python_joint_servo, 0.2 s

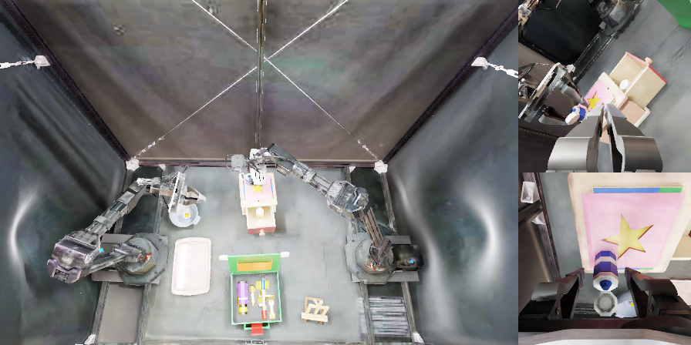R joints -36 35 -35 15 74 -44, 299 33 157, -3 38 -93, -100 -9 0, 53. L joints 73 -24 51 -79 68 -17, 173 202 244, -4 -94 -34, -64 29 -72, 0. Camera -204 20 1248, 43 -2 -90, 0 -100 2
right.servo_j([-0.627, 0.603, -0.612, 0.263, 1.283, -0.770])
right.gripper.move(0.053)
left.servo_j([1.278, -0.417, 0.886, -1.382, 1.195, -0.299])
left.gripper.move(0.000)

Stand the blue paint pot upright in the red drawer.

right.servo_j([-0.627, 0.600, -0.606, 0.262, 1.280, -0.772])
right.gripper.move(0.054)
